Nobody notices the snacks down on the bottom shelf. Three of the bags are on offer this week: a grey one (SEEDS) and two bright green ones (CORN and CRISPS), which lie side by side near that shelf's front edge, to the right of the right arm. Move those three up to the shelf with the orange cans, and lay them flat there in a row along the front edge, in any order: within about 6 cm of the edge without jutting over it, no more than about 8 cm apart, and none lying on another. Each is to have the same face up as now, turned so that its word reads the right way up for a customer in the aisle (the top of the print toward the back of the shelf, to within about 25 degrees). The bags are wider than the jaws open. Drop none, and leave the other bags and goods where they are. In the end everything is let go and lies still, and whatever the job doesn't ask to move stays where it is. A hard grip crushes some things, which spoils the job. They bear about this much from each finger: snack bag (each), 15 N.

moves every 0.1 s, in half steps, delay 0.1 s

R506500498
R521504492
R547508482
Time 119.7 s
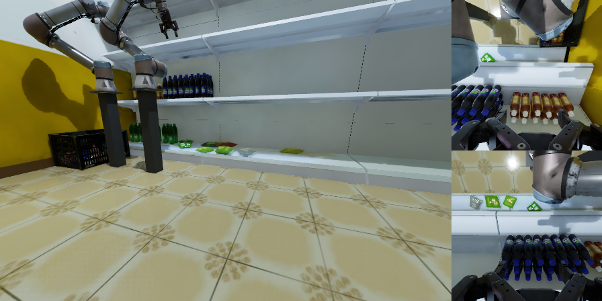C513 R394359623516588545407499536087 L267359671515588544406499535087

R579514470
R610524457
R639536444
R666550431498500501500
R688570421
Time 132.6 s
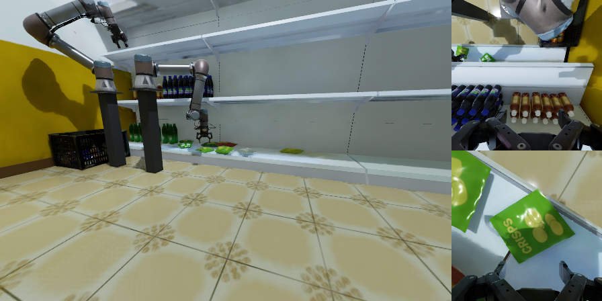C513 R449577642497599515401500484087 L267359671515588544406499535087

R499508515
R499508513
R500506513
R500506511
R500506511
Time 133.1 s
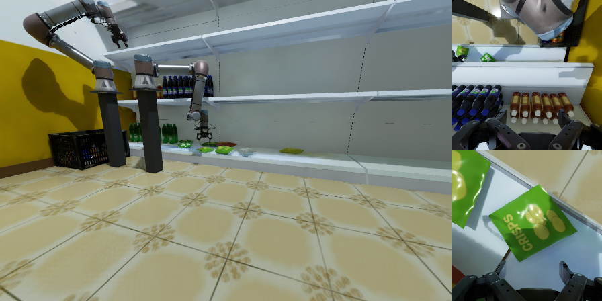C513 R449578643497599514401500483087 L267359671515588544406499535087

R499506509
R499506509
R499504509
R499504509
R501504508500498500500
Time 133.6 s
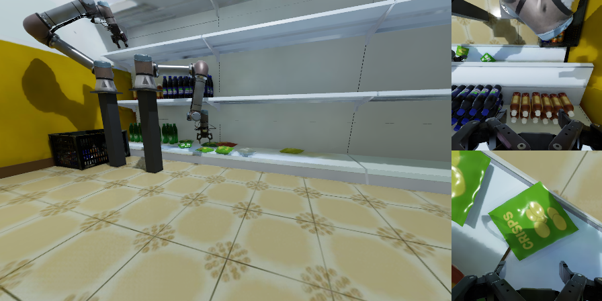C513 R449579644497599514401500483087 L267359671515588544406499535087

R501504508
R501504508
R499504509
R499504509
R500504506
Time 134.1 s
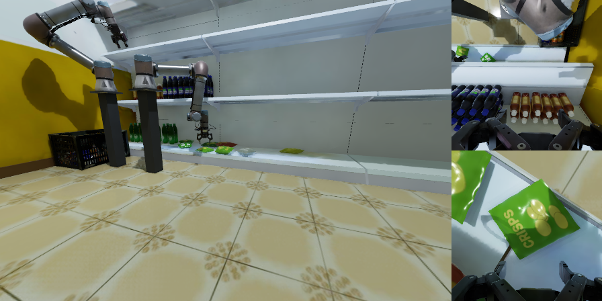C513 R449580646497599514402500482087 L267359671515588544406499535087

R500502504
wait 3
R501510504
R501520504
R502528506
R502532506
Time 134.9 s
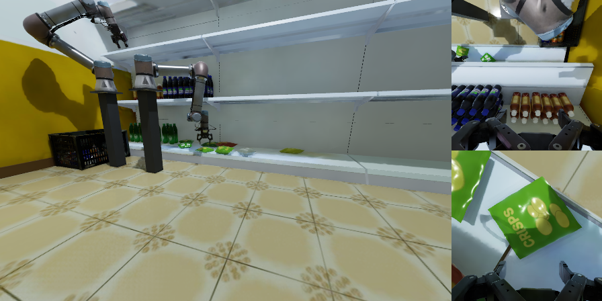C513 R449581646497599514402500482087 L267359671515588544406499535087

R504532505
R503530503
R503528503
R501526504
R501522504
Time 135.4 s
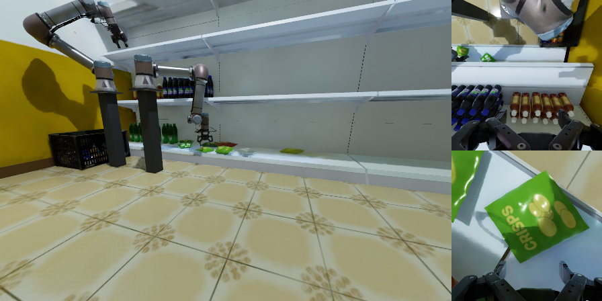C513 R449585647497599514402500482087 L267359671515588544406499535087

R501520504
R501518502
R501516502
R501514502
R501512502
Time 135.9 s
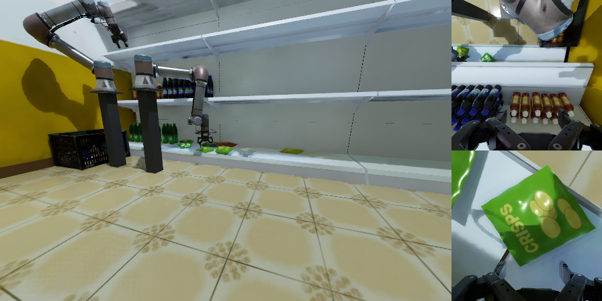C513 R450588647497599514402500482087 L267359671515588544406499535087

R501512502
R500510500
R500510500
R500510500
R500510500
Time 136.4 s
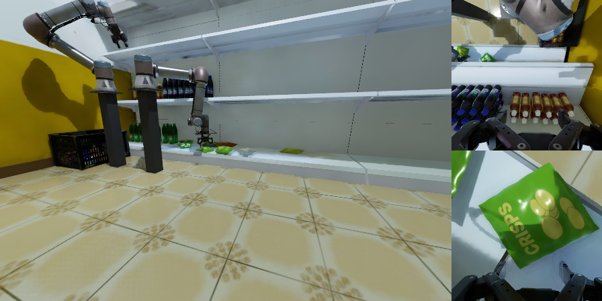C513 R450590647497599514402500482087 L267359671515588544406499535087

R502508499
R502508499
R502506499
R500506500
R500508500
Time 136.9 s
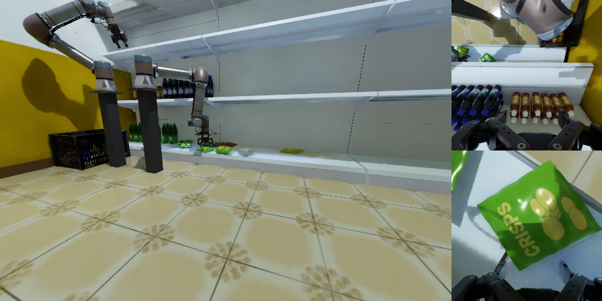C513 R450591647497599514402500482087 L267359671515588544406499535087

R500508500
R500508500
R500508500
R502506499
R502504499
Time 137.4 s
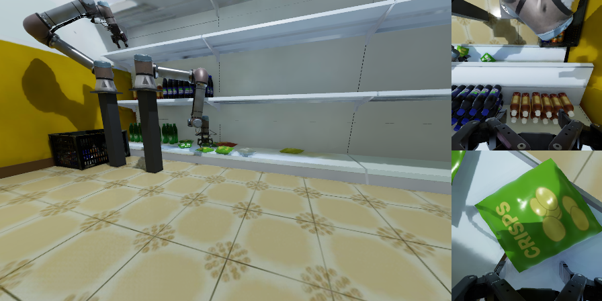C513 R450593647497599514402500482087 L267359671515588544406499535087

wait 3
R504500488
R506500476
R507500467
R509500460499504498500
R509500456499510498500
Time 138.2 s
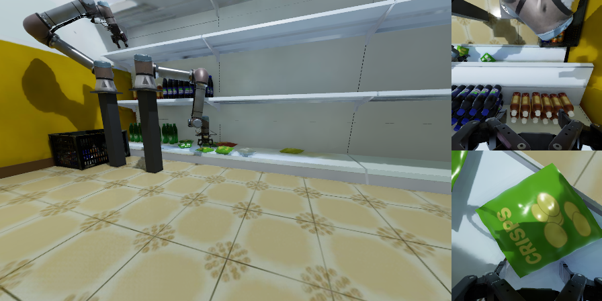C513 R450593645497599514402500482087 L267359671515588544406499535087

R510500453499514498500
R509500460500516500500
R507500461500518500500
R506500464500518500500
R504500466500518500500
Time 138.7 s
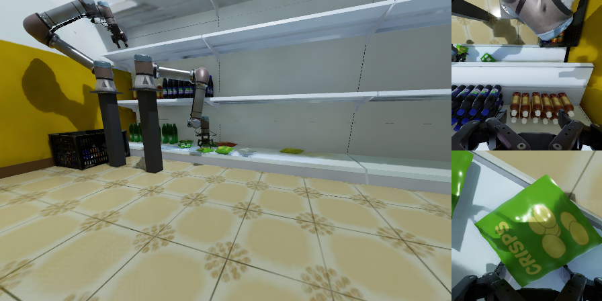C513 R452593639498599514401500489087 L267359671515588544406499535087

R505500468500518500500
R504500471500518500500
R503498473500516500500
R504498475500514500500
R502498476500514500500
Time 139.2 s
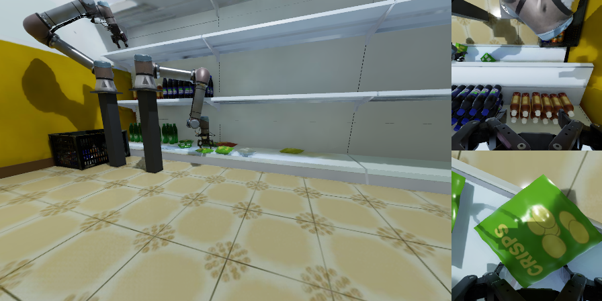C513 R453593634500599514400500498087 L267359671515588544406499535087

R502500478500512500500
R501500480500512500500
R501500485500510500500
R501500485500508500500
R500500487500508500500
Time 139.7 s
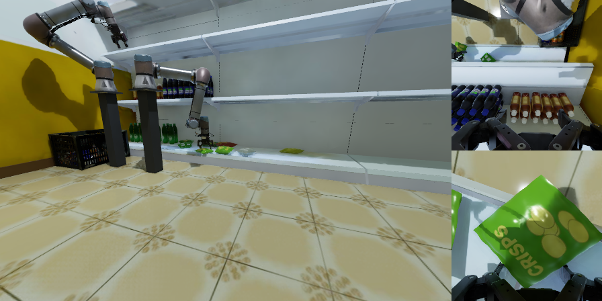C513 R453593631500599514400500504087 L267359671515588544406499535087

R500498487500506500500
R500498489500506500500
R500498489
R499500492500506500500
R499500492
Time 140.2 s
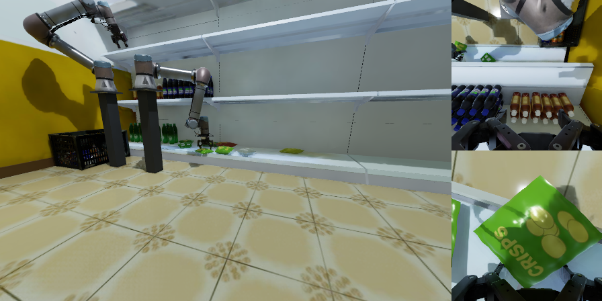C513 R453593629501599514400500507087 L267359671515588544406499535087

R499500492
R499500492500506500500
R499500492
R499498492
R499498492500506500500
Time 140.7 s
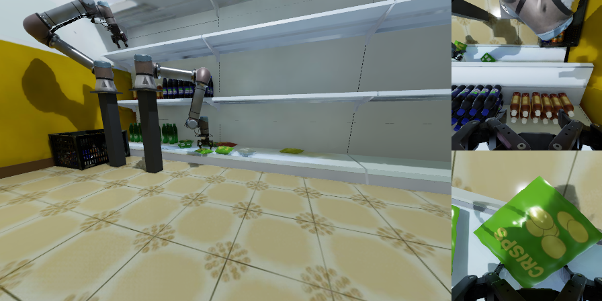C513 R453593628501599514400500510087 L267359671515588544406499535087

R499498492
R501500491
R499500492500504500500
R500500494
R499500496
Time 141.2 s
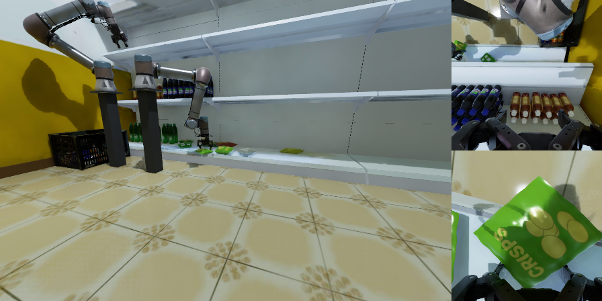C513 R453593626501599514401500512087 L267359671515588544406499535087

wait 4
R500494511
R500488522
R500488523
R502476523
R502468516
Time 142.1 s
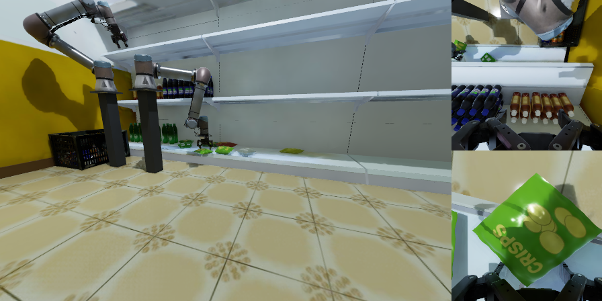C513 R453592628501599514401500513087 L267359671515588544406499535087

R502460510501498497500
R502454506
R504450505501496497500
R504448505503494497500
R504448505503494497500
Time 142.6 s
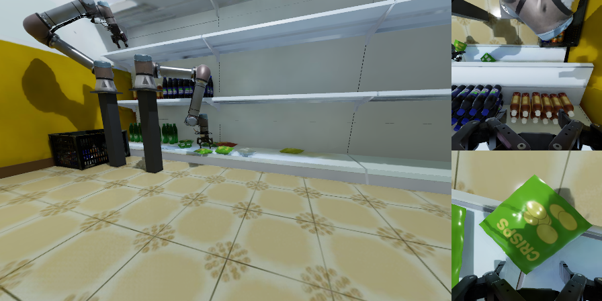C513 R453587629502599514401500512087 L267359671515588544406499535087

R503458503501494497500
R504458500501494497500
R504456499503494497500
R504454499503494497500
R503450497503494497500
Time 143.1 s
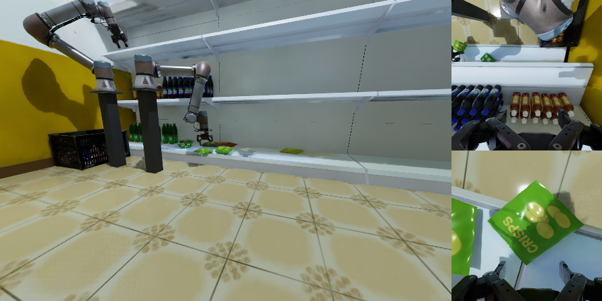C513 R452580629503599515400501509087 L267359671515588544406499535087

R505448496503494497500
R505448496503492497500
R506458498503494497500
R504468488506488493500
R502476478509480490500
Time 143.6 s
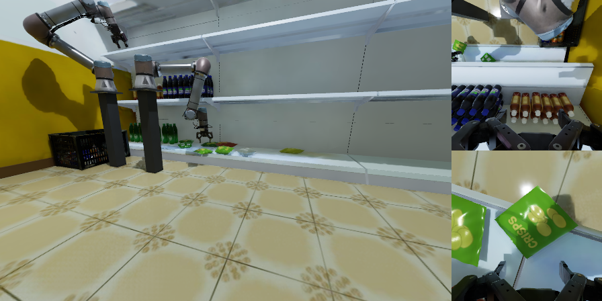C513 R453573628503599517400502506087 L267359671515588544406499535087

R503482467512474487500
R501488470510476488500
R500492466510474488500
R499496462512474487500
R500496460511470485500
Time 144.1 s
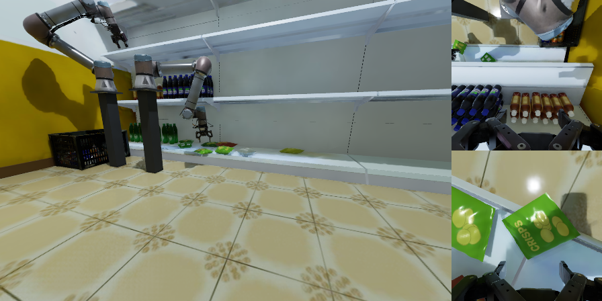C513 R453571624507597522400508495087 L267359671515588544406499535087

R499498464512474487500
R499498462512472487500
R498498460512472487500
R499498458513470484500
R499498462510474488500
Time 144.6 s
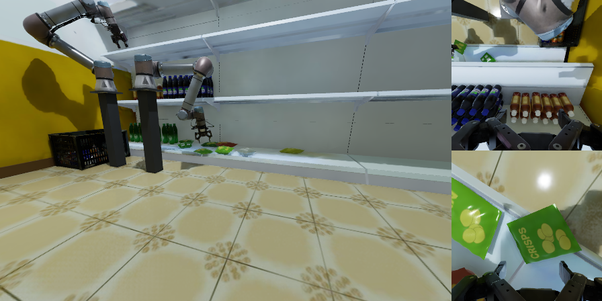C513 R453570618510595530403516482087 L267359671515588544406499535087

R499496462511474485500
R498496460511472485500
R499496458513470484500
R499498462512474487500
R499498462512474487500
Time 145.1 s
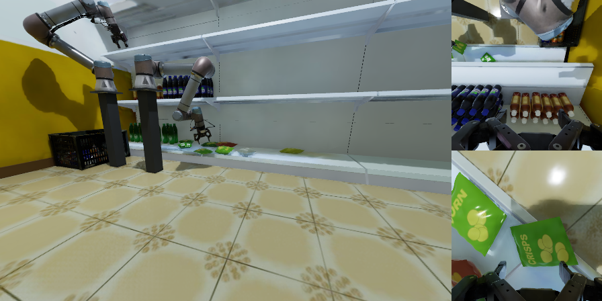C513 R452570611512592538409525468087 L267359671515588544406499535087

R498498460512472487500
R497498458512470487500
R497498463510474488500
R499498462512472487500
R498498460512472487500
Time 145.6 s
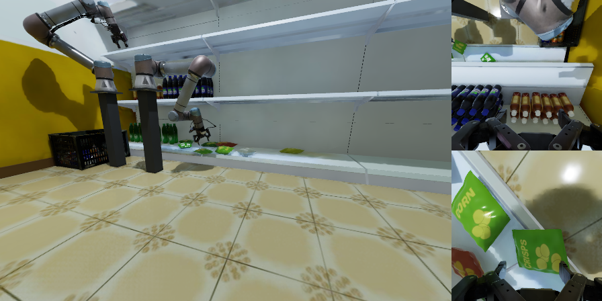C513 R452570606512589544415533459087 L267359671515588544406499535087

R497498458514470486500
R497498463512474487500
R499496462512474487500
R500496460511472485500
R499496458513470484500
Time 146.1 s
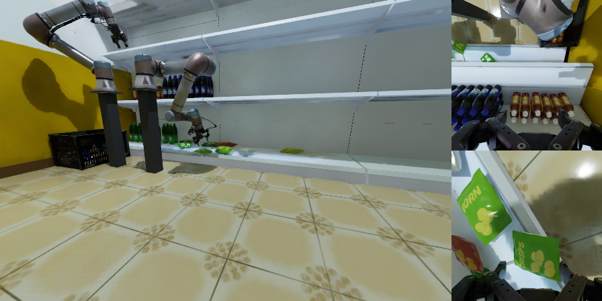C513 R451570600511585551424541449087 L267359671515588544406499535087

R500496461512474487500
R500496460512474487500
R502496459512474487500
R502496459511474485500
R502496461511474485500
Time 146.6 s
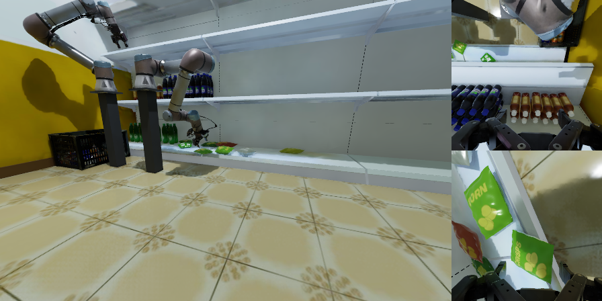C513 R451569595509581558435549442087 L267359671515588544406499535087

R502496461510476486500
R504496464510476488500
R503496467508478488500
R503496469509480490500
R502496471507482491500
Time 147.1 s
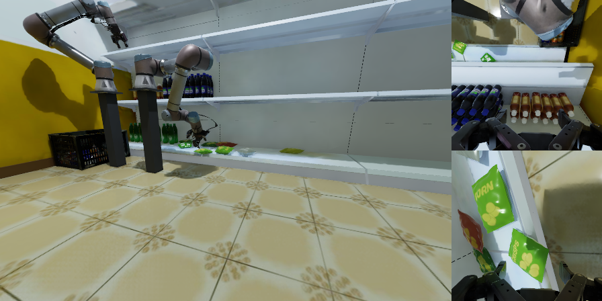C513 R450569589507577564446556438087 L267359671515588544406499535087

R503498473507484491500
R502498478506486493500
R503498480504488494500
R504498482504490494500
R504498482504490494500
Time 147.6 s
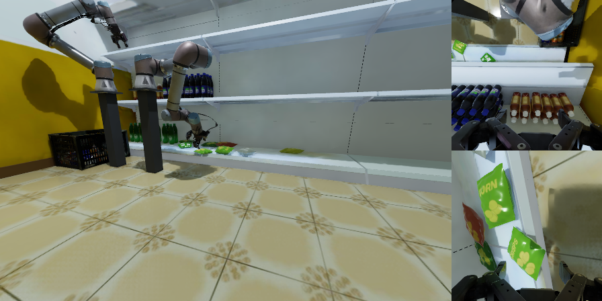C513 R450568586504574567453561436087 L267359671515588544406499535087

R504498483504490494500
R503498484504492494500
R503498486502492495500
R503498486503492497500
R504498488503494497500
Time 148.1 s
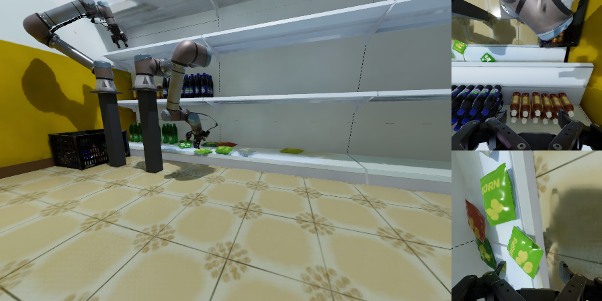C513 R450568584503573569458563435087 L267359671515588544406499535087

R504498488503494497500
R504498488503494497500
R502498489501494497500
R502498489501494497500
R502500489500494496500
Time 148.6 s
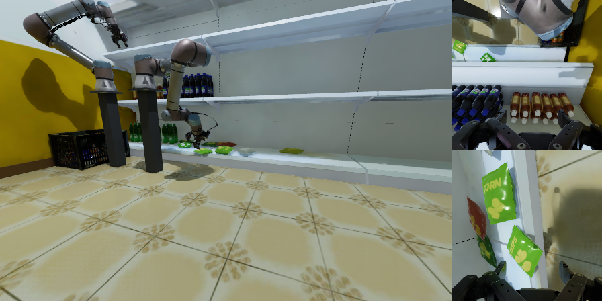C513 R450568583502572570460565435087 L267359671515588544406499535087

R502500489502494495500
R504500488502494495500
R505498490503494497500
R505498490501494497500
R504498492
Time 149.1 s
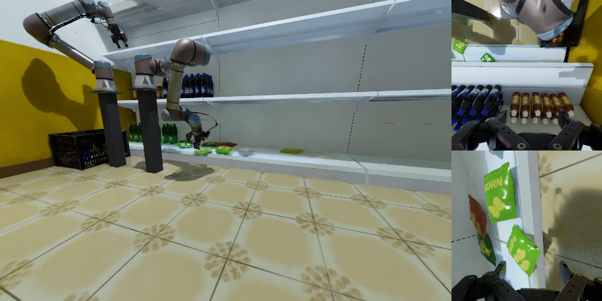C513 R450568581501571571464566434087 L267359671515588544406499535087

R504498494
R504498494
R503498497
R503500497
R503500497
R503500497
R503500497
R503500497
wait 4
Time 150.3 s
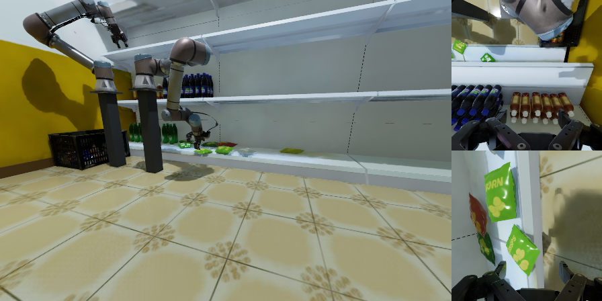C513 R450568580500571571465566434087 L267359671515588544406499535087

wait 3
R500510506513498495460
R500520511526496488460
R500524513527496488460
R499530515537494484490
R500534517540494483470
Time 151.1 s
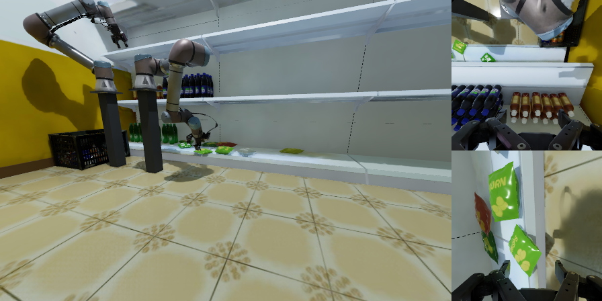C513 R451570581502565576469572438069 L267359671515588544406499535087

R499530515537494484484
R499534515539494483500
R498536518542494482500
R499532515537494484500
R497534516539494483500
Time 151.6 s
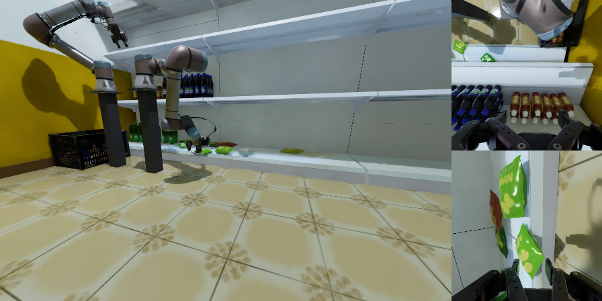C513 R451575583504549587477585453046 L267359671515588544406499535087

R497534516542494482500
R499530515537494486500
R499532515540494483500
R499534515542494482500
R499530513537494484500
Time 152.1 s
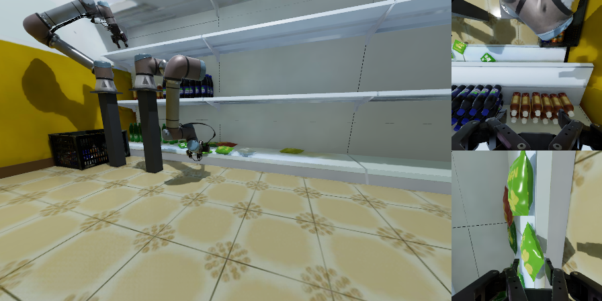C513 R451580585504530595487595471046 L267359671515588544406499535087

R497532516539494483500
R498534518542494482500
R498530518537494486500
R497524527530496489500
R497520533524496491500
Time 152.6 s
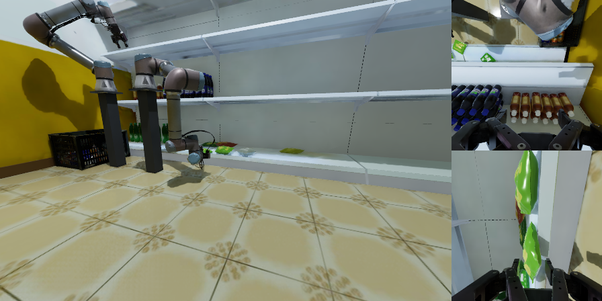C513 R451584587502510600496599491046 L267359671515588544406499535087

R498516539519498493500
R497512533513498495500
R498508535507498497500
R497506533
R498504535
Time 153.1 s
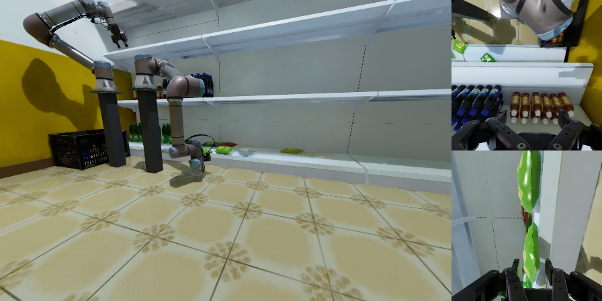C513 R451587592501500600500600500046 L267359671515588544406499535087

R498504535
R497502533
R497502531
R495502527
R496502525
